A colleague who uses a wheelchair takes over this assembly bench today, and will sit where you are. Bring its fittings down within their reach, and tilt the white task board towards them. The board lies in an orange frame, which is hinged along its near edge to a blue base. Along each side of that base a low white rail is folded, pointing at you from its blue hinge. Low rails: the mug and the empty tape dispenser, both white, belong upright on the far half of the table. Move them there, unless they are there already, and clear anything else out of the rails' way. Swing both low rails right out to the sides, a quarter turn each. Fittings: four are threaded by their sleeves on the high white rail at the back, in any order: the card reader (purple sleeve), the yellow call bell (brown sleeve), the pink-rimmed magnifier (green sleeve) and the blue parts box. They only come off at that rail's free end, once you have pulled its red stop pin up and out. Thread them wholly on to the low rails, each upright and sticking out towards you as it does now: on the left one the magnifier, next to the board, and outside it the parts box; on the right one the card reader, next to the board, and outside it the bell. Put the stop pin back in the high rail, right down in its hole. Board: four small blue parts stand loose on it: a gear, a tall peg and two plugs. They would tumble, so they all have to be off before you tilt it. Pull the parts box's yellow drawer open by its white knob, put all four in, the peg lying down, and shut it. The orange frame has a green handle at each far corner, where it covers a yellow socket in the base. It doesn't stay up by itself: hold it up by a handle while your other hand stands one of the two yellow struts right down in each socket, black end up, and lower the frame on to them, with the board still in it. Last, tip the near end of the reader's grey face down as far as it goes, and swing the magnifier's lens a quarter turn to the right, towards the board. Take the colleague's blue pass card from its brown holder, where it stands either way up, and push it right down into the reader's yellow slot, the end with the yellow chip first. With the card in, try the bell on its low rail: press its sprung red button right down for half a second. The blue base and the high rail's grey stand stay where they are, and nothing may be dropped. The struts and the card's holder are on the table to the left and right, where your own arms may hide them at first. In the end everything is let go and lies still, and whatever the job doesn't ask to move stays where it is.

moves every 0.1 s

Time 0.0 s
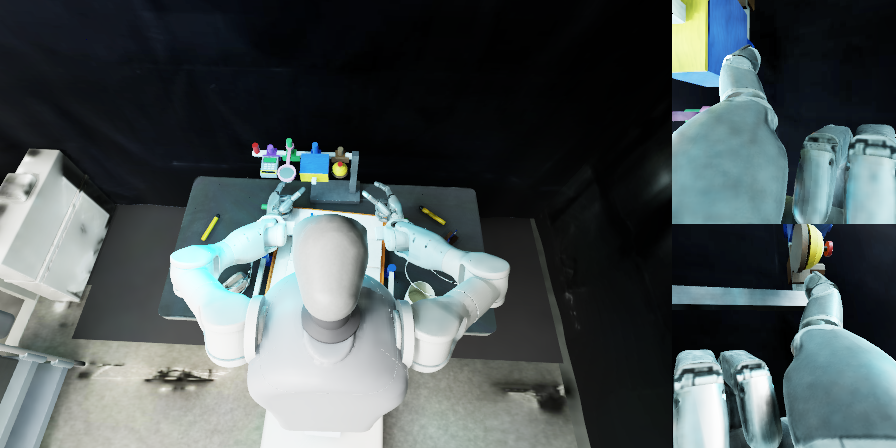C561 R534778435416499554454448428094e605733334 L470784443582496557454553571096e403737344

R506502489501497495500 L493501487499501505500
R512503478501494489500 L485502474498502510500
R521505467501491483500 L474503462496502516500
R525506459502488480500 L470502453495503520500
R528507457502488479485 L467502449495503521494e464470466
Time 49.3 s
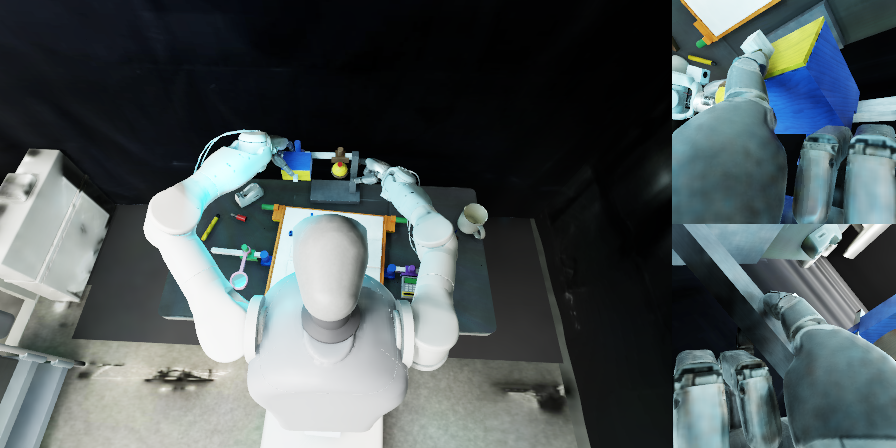C561 R522787460430570509488501401023e572727360 L462751445523597493492509599081e408684355

L462499500
L462499501
L462499501
L462499501
L462499501
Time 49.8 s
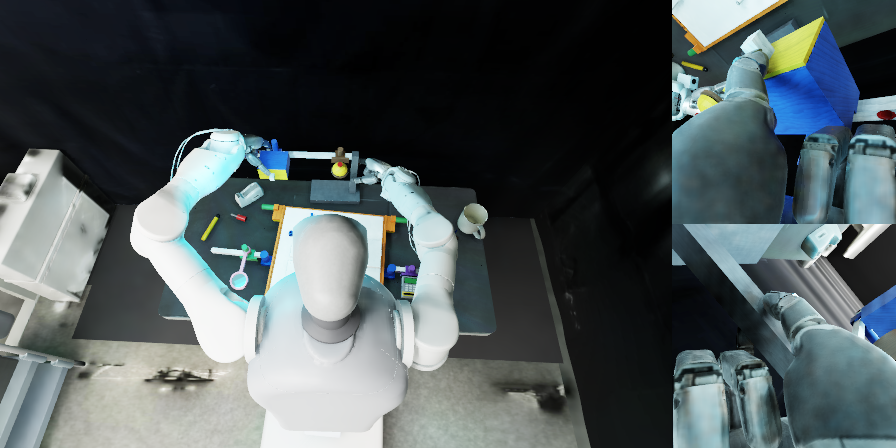C561 R522787460430570509488501401023e572727360 L442751446523597493492509599081e401685350

L464500501
L465500501
L468500500
L469499500
L470499501
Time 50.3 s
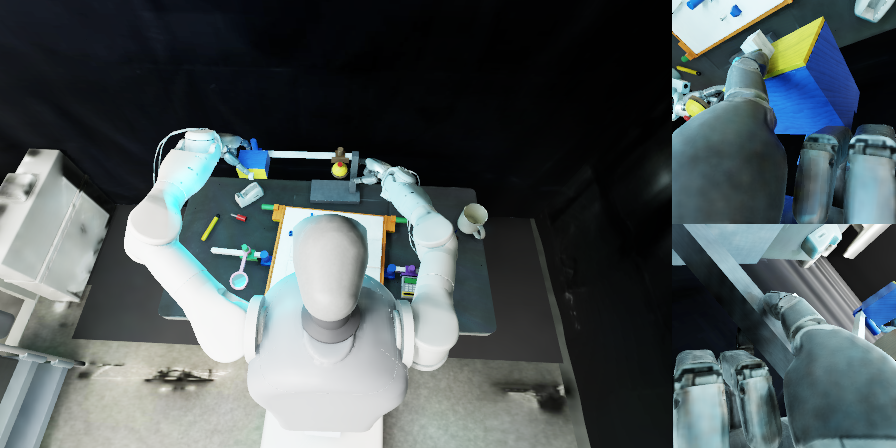C561 R522787460430570509488501401023e572727360 L425750447523597493492509599081e398687348

L470500501
L472500500
L473500500
L479505490
L486511480
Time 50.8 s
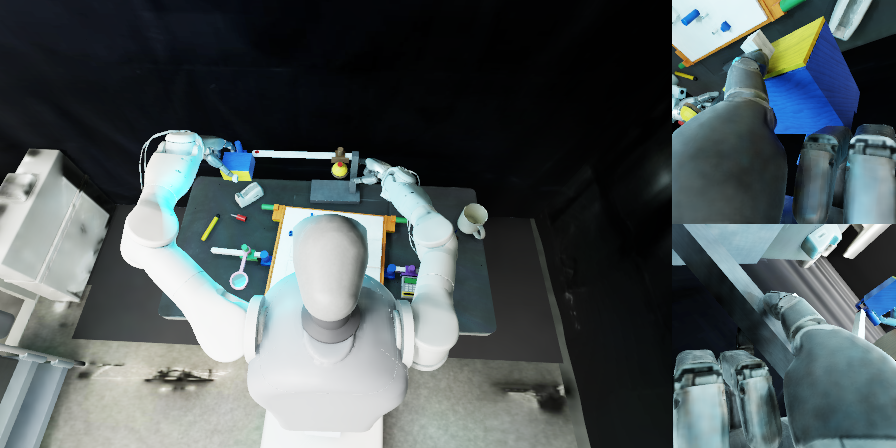C561 R522787460430570509488501401023e572727360 L412752444523597492492510599081e395689344

L483513468
L479514459
L474516451500498500490
L474518448
L473523448
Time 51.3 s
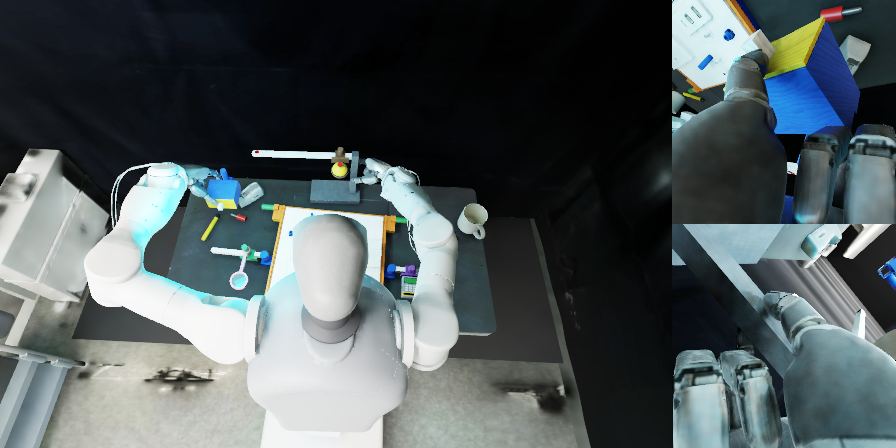C561 R522787460430570509488501401023e572727360 L399762420522597492492510599081e381693323

L474526449
L475527449
L475527449
L474524448
L474521446501497499490
